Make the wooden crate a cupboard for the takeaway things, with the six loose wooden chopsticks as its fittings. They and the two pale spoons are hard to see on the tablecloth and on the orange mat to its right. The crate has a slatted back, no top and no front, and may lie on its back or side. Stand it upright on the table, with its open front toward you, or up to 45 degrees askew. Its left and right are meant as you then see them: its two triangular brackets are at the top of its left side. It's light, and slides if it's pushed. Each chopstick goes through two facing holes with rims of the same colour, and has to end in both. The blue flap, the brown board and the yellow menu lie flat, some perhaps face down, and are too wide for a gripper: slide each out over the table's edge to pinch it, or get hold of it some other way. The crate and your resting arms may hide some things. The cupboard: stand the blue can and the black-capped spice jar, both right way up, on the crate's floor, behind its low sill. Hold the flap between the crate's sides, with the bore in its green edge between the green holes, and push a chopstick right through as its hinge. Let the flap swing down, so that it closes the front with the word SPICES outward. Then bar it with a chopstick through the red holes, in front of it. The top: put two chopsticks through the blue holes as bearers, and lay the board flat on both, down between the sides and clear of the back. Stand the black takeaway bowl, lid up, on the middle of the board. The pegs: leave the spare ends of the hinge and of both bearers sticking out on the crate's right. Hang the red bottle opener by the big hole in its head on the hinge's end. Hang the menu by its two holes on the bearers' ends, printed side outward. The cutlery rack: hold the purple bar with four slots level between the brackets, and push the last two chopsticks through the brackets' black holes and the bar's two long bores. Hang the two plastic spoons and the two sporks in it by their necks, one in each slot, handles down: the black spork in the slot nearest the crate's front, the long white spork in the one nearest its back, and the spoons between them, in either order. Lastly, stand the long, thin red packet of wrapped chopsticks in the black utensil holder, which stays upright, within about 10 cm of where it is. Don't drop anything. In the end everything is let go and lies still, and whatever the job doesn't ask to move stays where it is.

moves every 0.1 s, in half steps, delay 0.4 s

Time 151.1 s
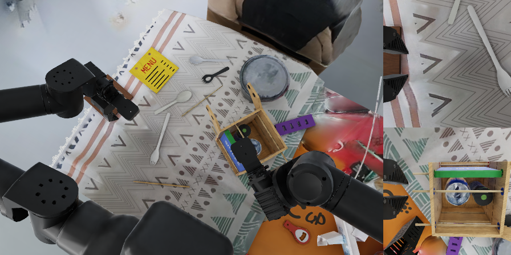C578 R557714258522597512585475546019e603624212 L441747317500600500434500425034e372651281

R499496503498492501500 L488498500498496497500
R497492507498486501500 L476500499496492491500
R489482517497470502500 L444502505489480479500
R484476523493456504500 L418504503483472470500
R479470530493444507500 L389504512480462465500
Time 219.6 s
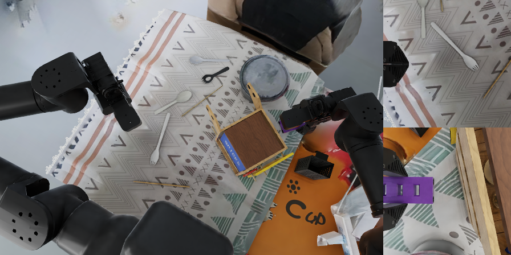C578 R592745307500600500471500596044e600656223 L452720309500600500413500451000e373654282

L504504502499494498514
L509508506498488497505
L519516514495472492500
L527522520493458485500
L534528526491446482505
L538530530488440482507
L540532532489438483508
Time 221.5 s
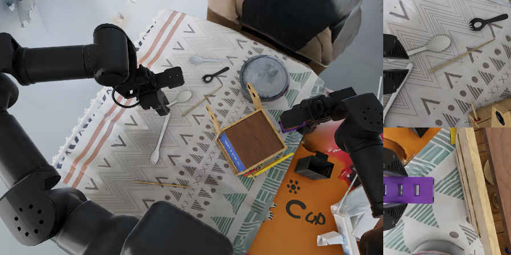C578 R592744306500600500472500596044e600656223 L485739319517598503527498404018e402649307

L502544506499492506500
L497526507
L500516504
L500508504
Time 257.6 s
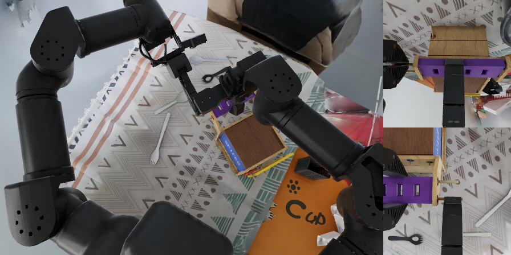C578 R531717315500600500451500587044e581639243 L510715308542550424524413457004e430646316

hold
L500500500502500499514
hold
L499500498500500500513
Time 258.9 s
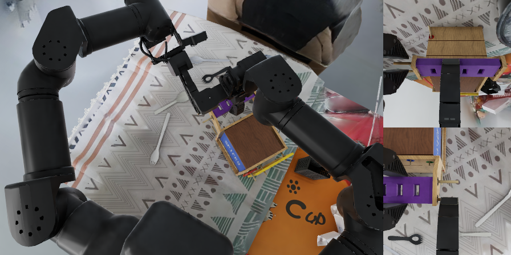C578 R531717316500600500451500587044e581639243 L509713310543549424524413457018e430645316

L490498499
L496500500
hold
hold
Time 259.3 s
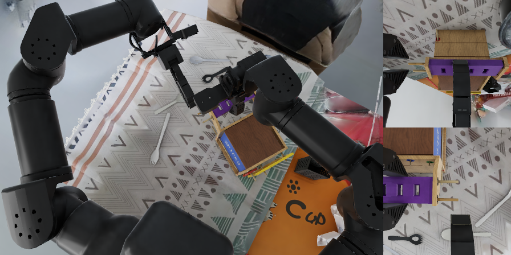C578 R531717316500600500451500587044e581639243 L503711312543550425524413456018e427642315

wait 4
L490508499500494500500
L483516499501488497500
L460530500501472494500
L443544496503460493500
R500500500500500500509 L425556494506452494500
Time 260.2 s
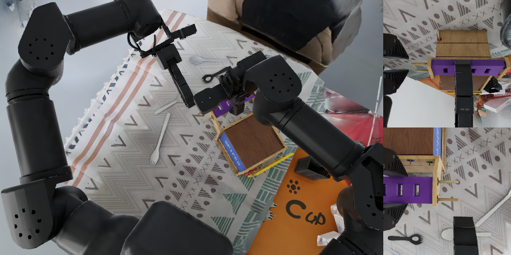C578 R531717316500600500451500587044e581639243 L502712312543551425525414456018e422643314

L425560487509450496500
R500500500500500500514 L437556476513456508500
R500500500500500500512 L453546468517462520500
R500490500500500500510 L475530461524472530500
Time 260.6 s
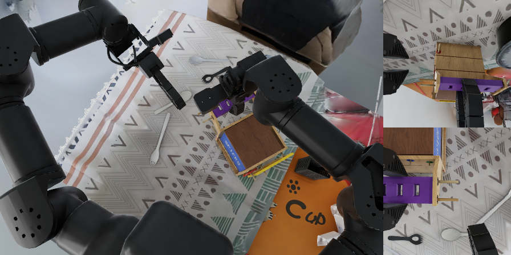C578 R531717316500600500451500587044e581639243 L492720313563552442533415460018e401648306

R500482500 L485526455526476540500
R503452501 L493520452528480544500
R506428501503502501500 L491522453528480546500
R548440483528502513500 L493522449527482545505
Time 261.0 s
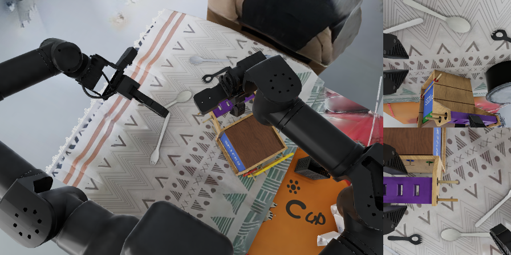C578 R531717315500600500451500587054e581638243 L480732309567568471557428462018e378655288

R590466458547502524500 L493524445525482546505
R623482437552504528500 L491528442522482545500
R615486430553502530500 L491530442524484544500
R614490429550502529500e570566273 L493536449516490532500
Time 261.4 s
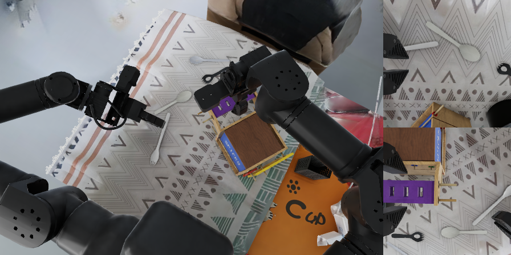C578 R532706314495600508450491586055e589637233 L477738303541591498584461461019e373657282

R616492432550504529500e532560284 L496542453506494520500
R599496443541504526500 L493542478500496512500e537532528
R584500450532504520500 L495538484e513530506
R557498470522502512500 L496526500
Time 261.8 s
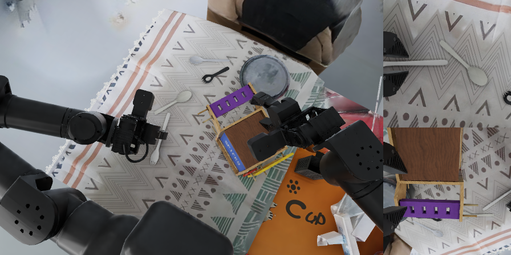C578 R556702303475586545457449574055e609642197 L476744295512598519595495468022e381657292

R544506479510504508500 L498518501
R519502492505502504500 L500510500
R512504497 L497504499
R503502501
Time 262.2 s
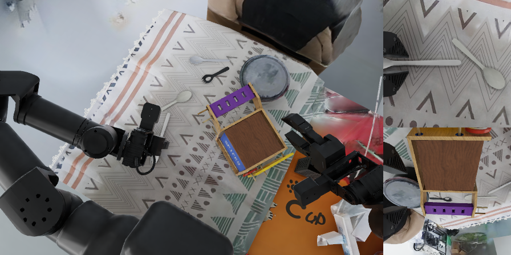C578 R571700293464567565467425558055e611648169 L475750292507598519595499470022e388660298

hold
R504502502
R504500502
hold
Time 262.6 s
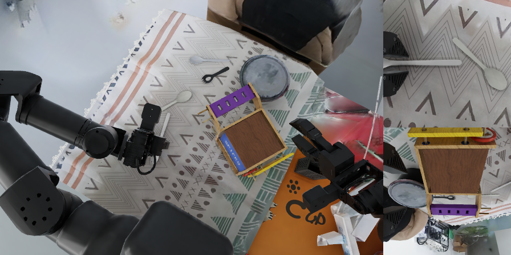C578 R573701292463565567469424557056e611649166 L475751292506598519595499470022e388661298

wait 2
L497506499503498501500
L496510498
L497512492
L501510497
L500512500
L500514500
L500512500
L500510500
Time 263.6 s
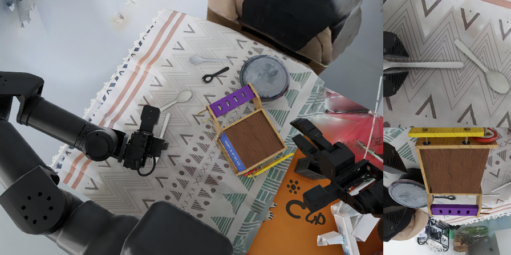C578 R574701292463565567469424557056e611649166 L474753292506598520596500471022e389662299

L501508502
L502508499
L503506501
L502506499
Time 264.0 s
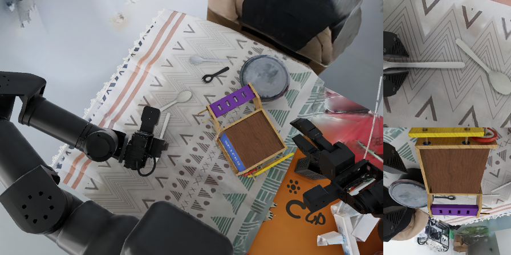C578 R574701292463565567469424557056e611649166 L474756292506598520596500471022e389662299

L500506500
L500506500
L501506502
L503506501
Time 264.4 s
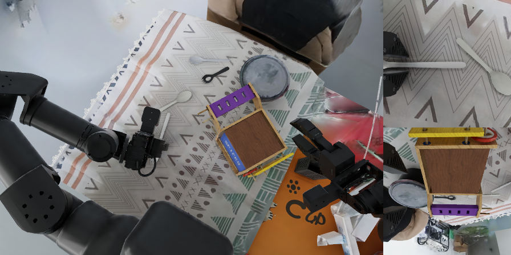C578 R574701292463565567469424557056e611649166 L474757292506598520596500471022e390663299

L500500500
L500500500
hold
hold
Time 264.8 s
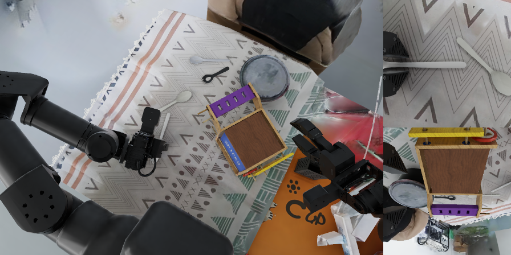C578 R574701292463565567469424557056e611649166 L474757292506598520596500471023e390663299

L500500500500500500476
L500500500500500500476
L500502500500500500484
L500502500500500500491
L500502500500500500491
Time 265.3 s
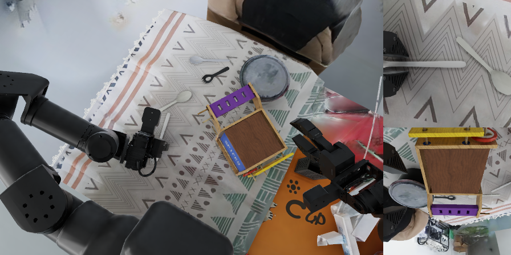C578 R574701292463565567469424557056e611649166 L474757292506598520596500471017e390663299

L500502500500500500491
L500482500
L500462500
L504432502
L507414503
L510440505
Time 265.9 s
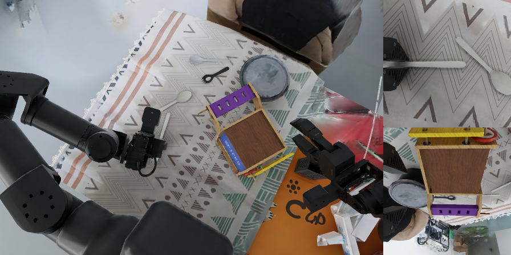C578 R574701292463565567469424557056e611649166 L474757291505598520596501471009e389662299

L510476505
L503496501
hold
hold
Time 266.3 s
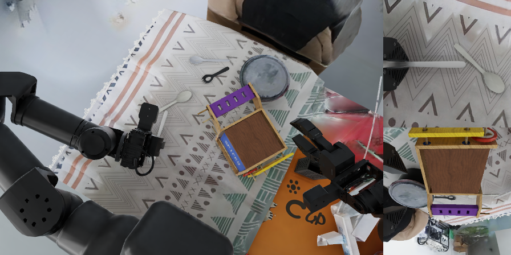C578 R574701292463565567469424557056e611649166 L474744292506598520596500471009e386659297

L499488510506506501491
L499478520511510502491
L498452549525520503491
L495432570537528505491
L494414590547536506491
L495404599552542507491
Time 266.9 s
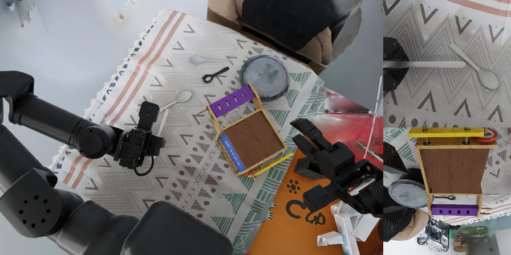C578 R574701292463565567469424557056e611649166 L474743293505597523595503468009e385658296

L494398604553540508491
L495396606555540507491
L493394607555542507491
L489396605553540508491
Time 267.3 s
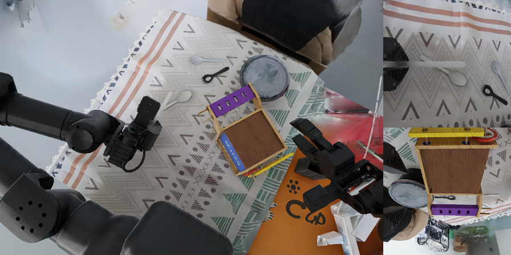C578 R574701292463565567469424557056e611649166 L472728309510586549582521447009e379655290

L490396602554538510491
L489398597554538510491
L501410575554540513491e468498428
L510418563554540517491e472480435
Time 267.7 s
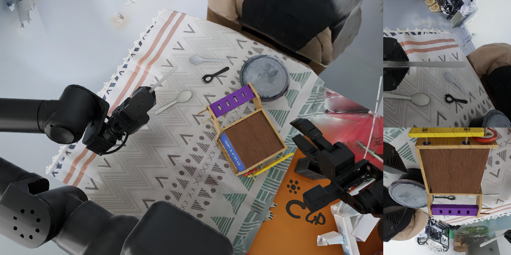C578 R574701292463565567469424557056e611649166 L471708330525564573561548437009e371655279

L526434540555542526491e482470461
L537444528558542531491e492468484
L557460506559540536491
L564476492556534538491
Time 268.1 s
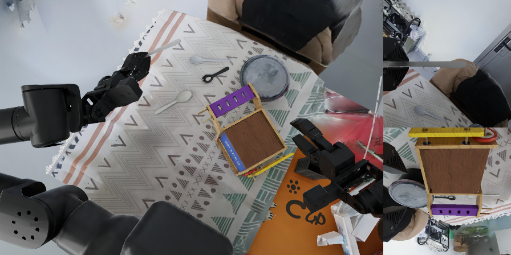C578 R574701292463565567469424557056e611649166 L471689347542537583542573446009e366656268

L574488478548530533491
L572488479550526532491
L571492478548526533491
L570494476546526534491
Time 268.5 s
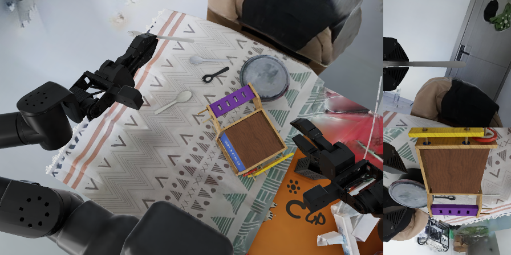C578 R574701292463565567469424557056e611649166 L482678350558513580510597477009e365652269

L570492476547524536491
L572494475547522539491
L574496471547520539491
L573494469548520541491
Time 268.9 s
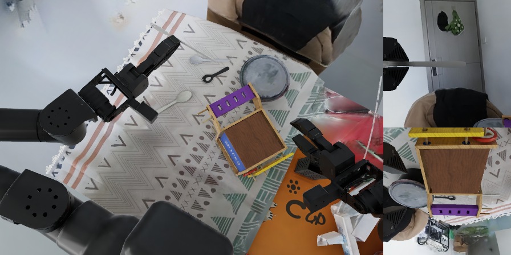C578 R574701292463565567469424557056e611649166 L497674345572500570485598515009e371652279

L574496467547518543491
L575490468549516542491
L578490462547516543491
L575492461548514545491
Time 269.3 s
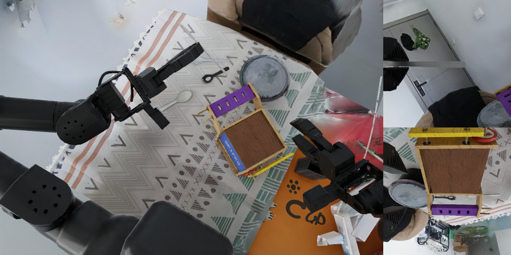C578 R574701292463565567469424557056e611649166 L512674338582502557463578550009e377656288

L577488460550514544491e579516559
L578488459547514543491e594514561
L565496465539512534491
L554504472535510528491
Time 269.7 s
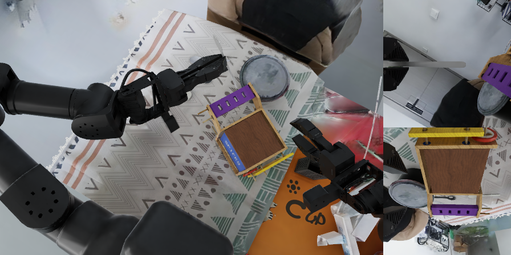C578 R574701292463565567469424557056e611649166 L527675330586512550450541576009e389658298

L528520489518506517491
L511528495506502506491
L499526503
L501524497
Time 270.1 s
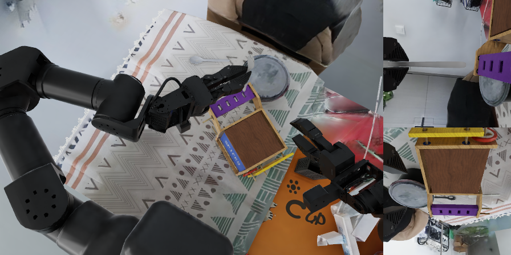C578 R574701292463565567469424557056e611649166 L541676322585522548451502587009e403660308

L502508499
hold
hold
hold
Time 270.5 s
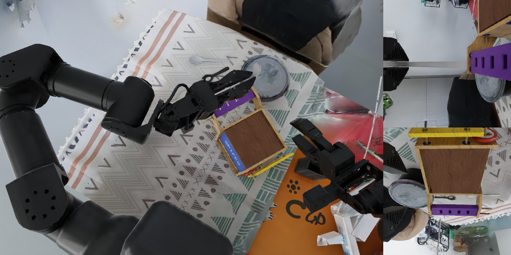C578 R574701292463565567469424557056e611649166 L542680322585523548451498587009e407661310

L503504501499502498491
L504510500
L503514501497502499491
L500514500
L499514503
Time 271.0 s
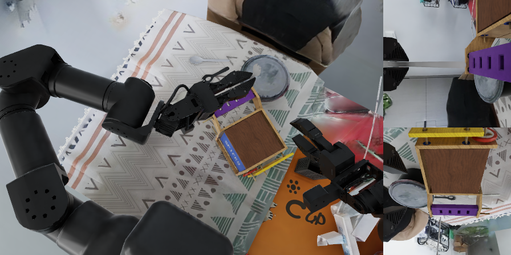C578 R574701292463565567469424557056e611649166 L543680321586522547452499588009e407661310

L498516501
L498510501
L498510501
L498512501
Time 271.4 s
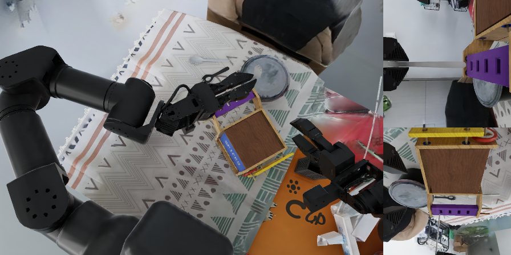C578 R574701292463565567469424557056e611649166 L543683321586522546453500588009e407662309

L498516501
L498510501
L498510501
L500512500
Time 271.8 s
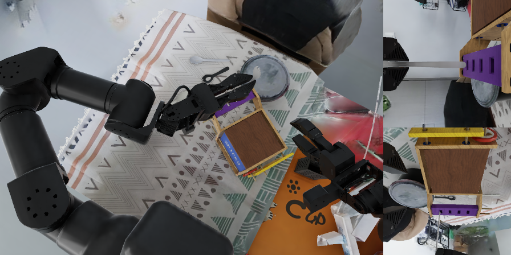C578 R574701292463565567469424557056e611649166 L543685321586522546453500588009e407663309

L498516501
L500510500
L500504500
hold
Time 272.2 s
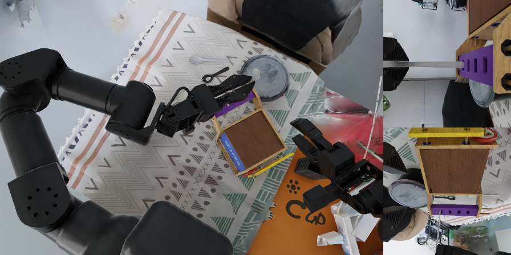C578 R574701292463565567469424557056e611649166 L543687321586522546453500588009e407664309

hold
hold
L500506500
L500512500
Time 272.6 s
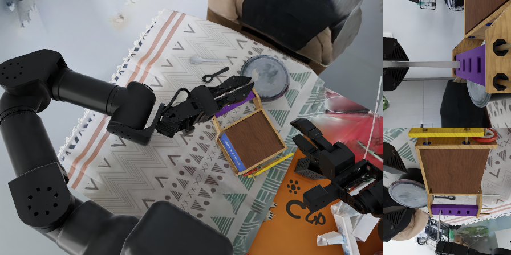C578 R574701292463565567469424557056e611649166 L543688321586523546453500588009e407665309

L500528500
L500538500
L499552498
L499556498
L498560497
L498558497
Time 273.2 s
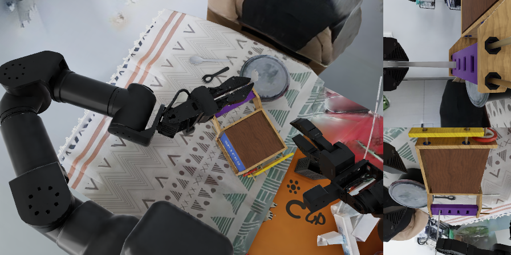C578 R574701292463565567469424557056e611649166 L543692322586522546453500588009e407667308

L499550498
L499540498
L499526498
L501518497
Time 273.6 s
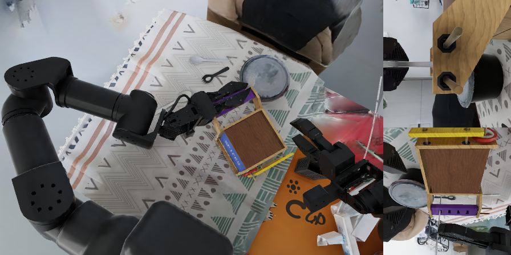C578 R574701292463565567469424557056e611649166 L543703322586522546453500588009e407671307

L502508499
Le500510496
hold
hold
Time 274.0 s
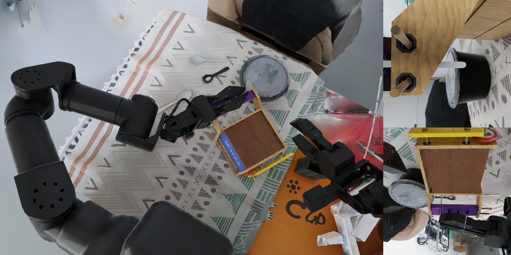C578 R574701292463565567469424557056e611649166 L543709322586522546453500588009e407674306

hold
hold
hold
hold
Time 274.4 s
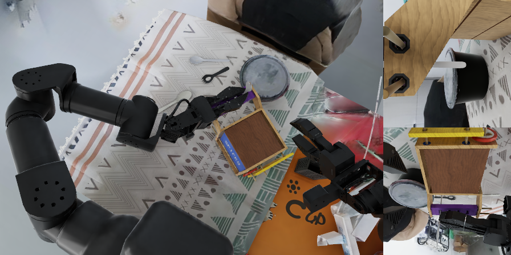C578 R574701292463565567469424557056e611649166 L543709322586523546453500588009e407675306

hold
L500500500500500500509
hold
L500498500500500500514
L500498500500500500507
L500500500500500500513
L500500500499500498508
L500500500499500498515
